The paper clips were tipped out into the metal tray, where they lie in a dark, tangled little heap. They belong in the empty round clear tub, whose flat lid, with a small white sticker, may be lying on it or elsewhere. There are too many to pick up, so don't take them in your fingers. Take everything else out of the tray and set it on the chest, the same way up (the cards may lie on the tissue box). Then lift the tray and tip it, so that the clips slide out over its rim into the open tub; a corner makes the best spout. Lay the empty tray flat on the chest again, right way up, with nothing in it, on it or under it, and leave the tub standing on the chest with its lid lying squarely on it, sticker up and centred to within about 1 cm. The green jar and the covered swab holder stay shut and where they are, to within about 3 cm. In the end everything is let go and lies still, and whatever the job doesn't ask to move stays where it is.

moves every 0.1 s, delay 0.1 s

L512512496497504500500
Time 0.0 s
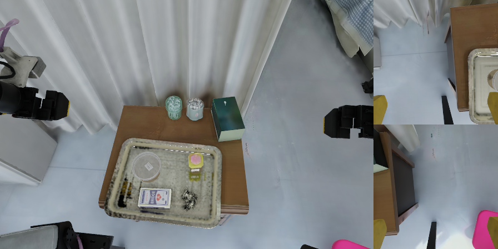C558 R590601310505590544599500489095 L414600327504589545600500490094

L524524493494508501500
L537536488491513501500
L542538487491514502500
L543538488492513503500
L543538489492513503500
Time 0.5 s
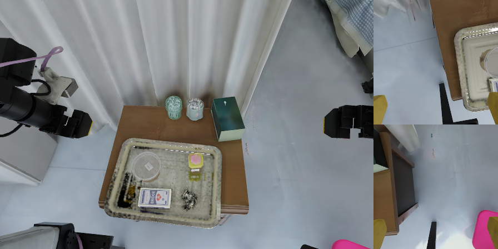C558 R590601310505590544599500489095 L428616321510595529596499471094

L542539490492512503500
L542540491492512504500
L543543492491512505500
L544545492491512505500
L544545491492512506500
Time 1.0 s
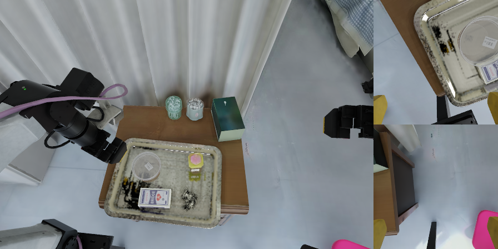C558 R590601310505590544599500489095 L447633314508599512586499449094

L544545491492512506500
L542541492493511506500
L538539493493509506500
L523524497497505504500
L510512500
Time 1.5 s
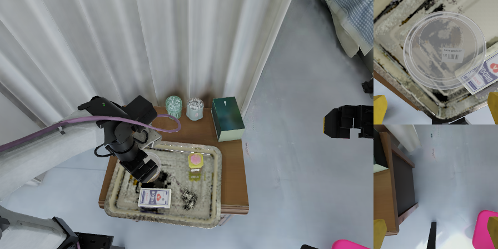C558 R590601310505590544599500489095 L464650308500600499575499433094

L501502501
L498500501
L497500500
L497500499
L497500499
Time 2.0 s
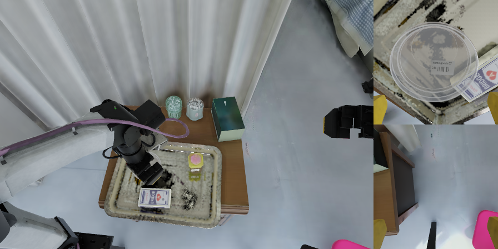C558 R590601310505590544599500489095 L465651309501600501575500433094

L497500498
L498500498
L498500499
hold
hold
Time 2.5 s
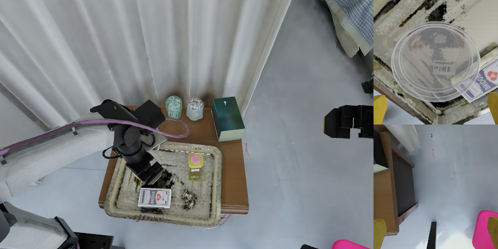C558 R590601310505590544599500489095 L464651309500600501575500434094

L498507498
L498512498
L499515499
L502512502501499499500
L504508505
L504507505
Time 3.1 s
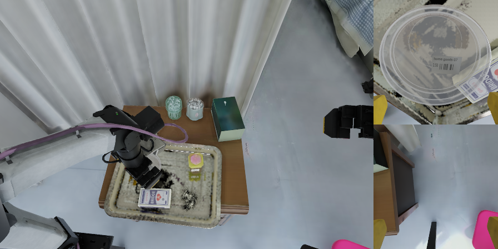C558 R590601310505590544599500489095 L463655307498600499576500435094

L503509504
L502511503
L502512503
L503510504
L504507505
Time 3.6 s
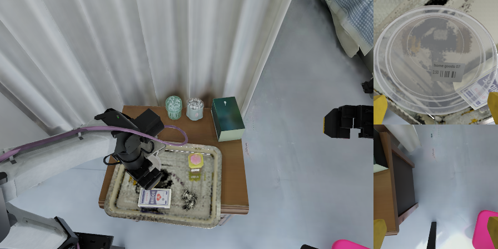C558 R590601310505590544599500489095 L463658307499600499576500435094

L503505504
L503503504
L502503503
L502503502500500499495
L502503502500500499495
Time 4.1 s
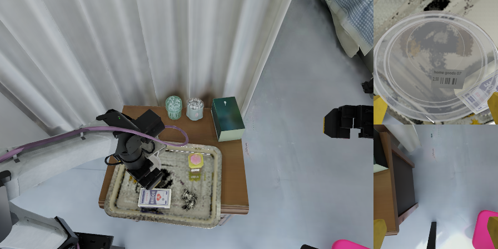C558 R590601310505590544599500489095 L463659307499600500576500435093

L501502501500500499490
L501501500499500500490
L500501500499501500490
L500500499499501500490
L500500499499501500490
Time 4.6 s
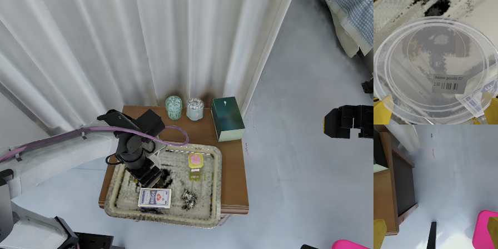C558 R590601310505590544599500489095 L463659308500600500576500435082

L500500500499500500495
L500500500500500500495
L500500500500500500495
L500500501500500500505
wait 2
L499484504
L497468508
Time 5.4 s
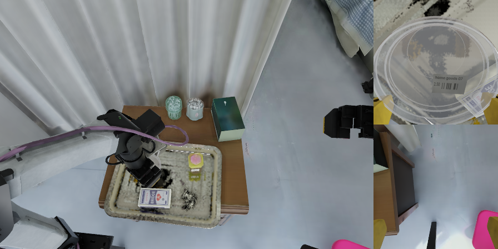C558 R590601310505590544599500489095 L463659308500600500576500435082

L492468521
L487476530501502500500
L482488533499503501500
L481495533498504501500
L484494536500505500500
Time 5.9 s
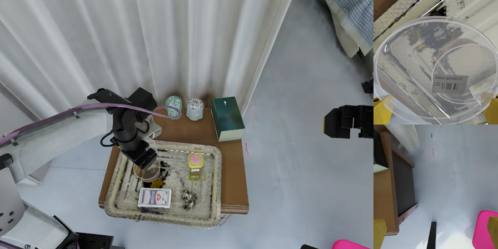C558 R590601310505590544599500489095 L459652321499600499578500437082

L485493539501506500500
L486493540501506500500
L485493540501506500500
L485494539501505500500
L484493538501505500500
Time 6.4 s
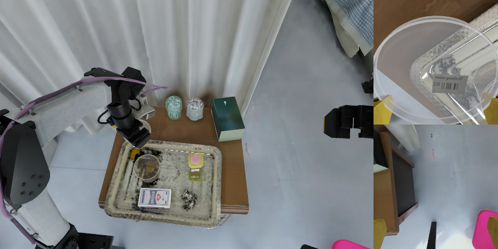C558 R590601310505590544599500489095 L452652339500600499577500436082

L485493538501505500500
L485494538500505500500
L484494537500505500500
L484494537500504501500
L484494535499504501500
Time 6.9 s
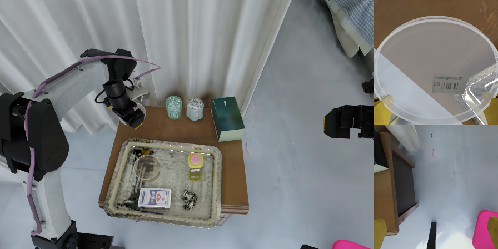C558 R590601310505590544599500489095 L446652357500600501576500434082

L486504532499504501500
L487515527498504501500
L492514514498503501500
L497520505498503501500
L501519501
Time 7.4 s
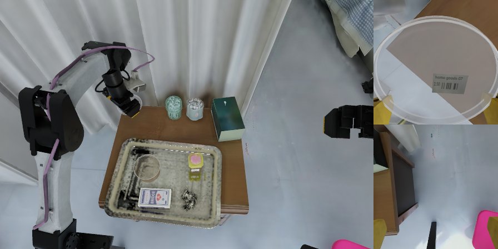C558 R590601310505590544599500489095 L441658367499600498574499433082

L502522501
L503516501
L503514504503501500500
L503513505503501500500
L503514503
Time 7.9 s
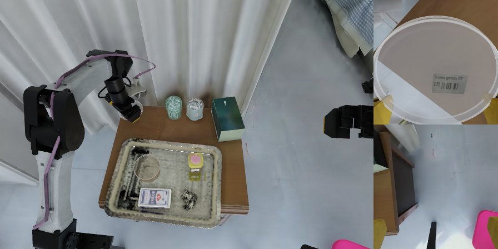C558 R590601310505590544599500489095 L441666367499600498574499433082

L503513502
L503511502
L503511501
L503510501
L502511500
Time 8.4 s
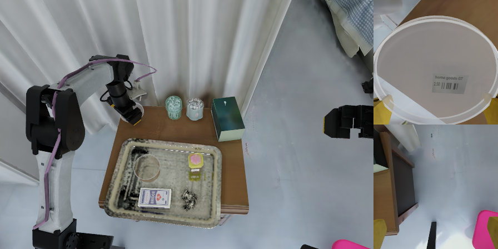C558 R590601310505590544599500489095 L441670367500600499574499433082

L502510500
L502508500
L502505500
L502502500
L502501499
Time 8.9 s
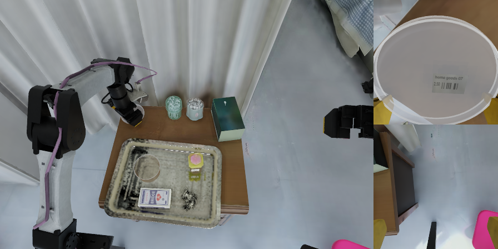C558 R590601310505590544599500489095 L441672368500600499574500433082

L502501499
L502501499
L502501499
L502501499
L501501499
hold
L500502499500500500514
L500503499500500500513
L501502500500500499509
hold
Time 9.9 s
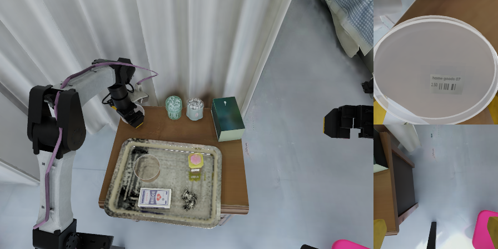C558 R590601310505590544599500489095 L442672367499600499573500432093

L501483499
L501464499
L508453483504500498500
L514445467509499496500
L520447448512499494500
L527447447517498492500
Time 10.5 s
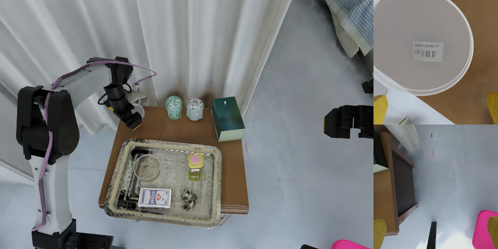C558 R590601310505590544599500489095 L442663355499600498573500431093

L532456451518497491500
L532466453517495491500
L531477451513494491500
L530483449510494491500
L529489447506493492500
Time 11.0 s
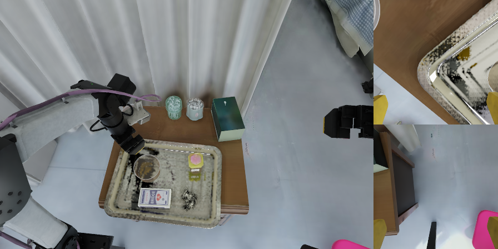C558 R590601310505590544599500489095 L452654329505599511571504430093

L529493446504493493500
L527497448502493493500
L525499451500492494500
L516496472501492494500
L510493490502492495500
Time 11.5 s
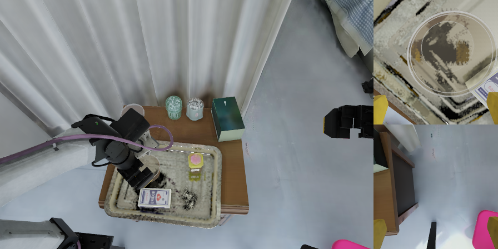C558 R590601310505590544599500489095 L460656306508599510571501430093

L505491502503493495500
L504491505503494496500
L503491504503496496500
L503491504503496496500
L503491504503497497500
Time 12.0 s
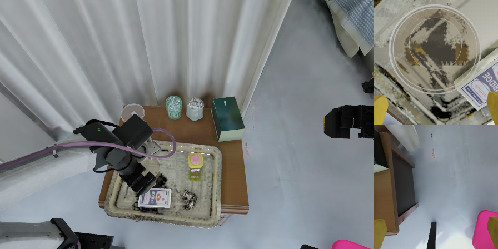C558 R590601310505590544599500489095 L461655305509599510575500433093

L502494503502498498500
L502497503
L501498502
L501498502
L501498502
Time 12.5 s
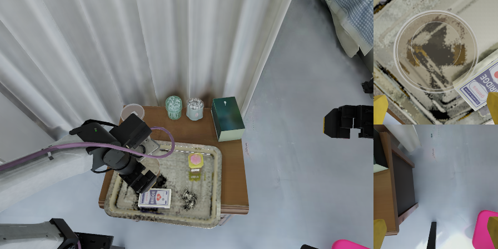C558 R590601310505590544599500489095 L461654306510599512576500435093

L501498502
L501498502
L501498502
hold
hold
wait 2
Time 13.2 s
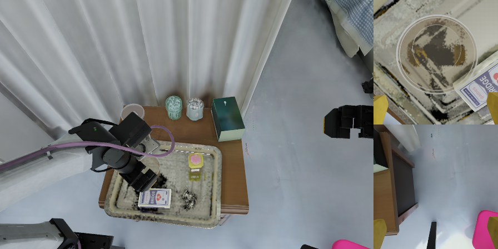C558 R590601310505590544599500489095 L462654306511599512576500435093

L501512499
L502523500
L501532499
L499538497
L500529497
L505519504
